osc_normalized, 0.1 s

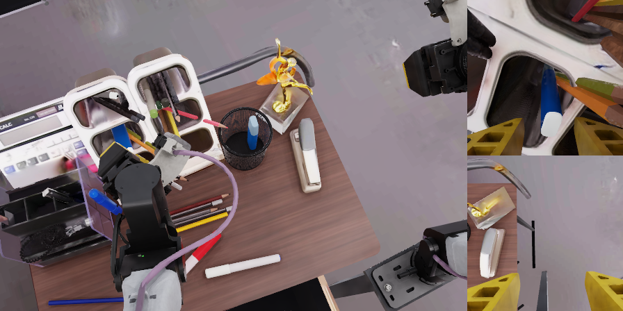R 248 -279 261, 49 -5 -87, -9 -100 1, 49. L 373 165 110, 90 0 -45, -40 -45 -80, 37. Camera 72 113 793, 31 -15 -94, -43 -90 0

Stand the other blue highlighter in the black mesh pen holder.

[0.000, 0.000, 0.000, 0.001, -0.003, -0.004, -0.07, 0.000, 0.000, 0.000, 0.000, 0.000, 0.000, 0.21]
